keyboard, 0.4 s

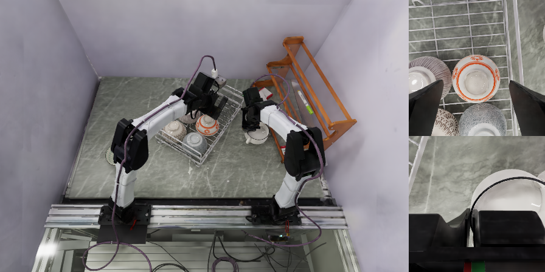R 235 872 566, 2 91 41, 100 0 -5, 5. L 60 777 612, 45 69 57, 79 0 -62, 91. Camera 957, 4 86 52, 100 -4 0

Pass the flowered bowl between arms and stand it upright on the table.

R> d1 f10 s2 k1 x5 L> f13 w1 k1 j1 x21
